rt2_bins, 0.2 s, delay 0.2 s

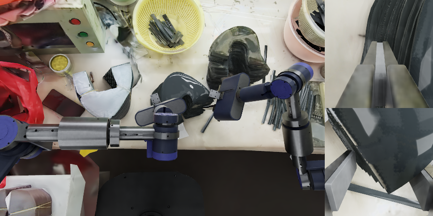R 522 -248 94, 15 39 -91, 94 -34 1, 44. L 500 -49 99, 32 7 -94, 30 -95 4, 0. Camera 308 -52 845, 25 -2 -97, -3 -100 2

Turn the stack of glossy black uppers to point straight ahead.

0 122 128 128 128 128 117 136 131 128 128 131 129 122 255
